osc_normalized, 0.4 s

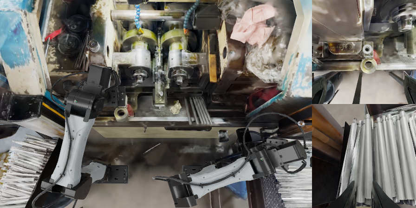R 82 -477 241, 24 -71 -66, -95 -2 -31, 22. L 275 176 308, 44 0 -90, 0 -100 0, 98. Camera -17 -1 1064, 32 0 -95, 0 -100 0

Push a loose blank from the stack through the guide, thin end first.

[0.004, 0.000, 0.004, 0.000, 0.000, 0.000, 0.56, 0.000, 0.000, 0.000, 0.000, 0.000, 0.000, -1.00]
